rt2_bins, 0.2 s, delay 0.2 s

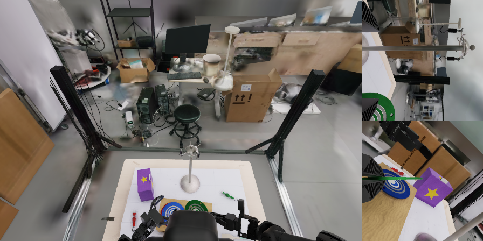R 276 -111 173, 31 92 -24, 61 -39 -69, 4. L 336 88 216, 76 -64 0, -64 -76 0, 94. Camera -75 20 1256, 71 2 -71, 2 -100 -1

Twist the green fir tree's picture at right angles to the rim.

0 138 138 140 106 95 132 255 128 119 128 129 128 140 0
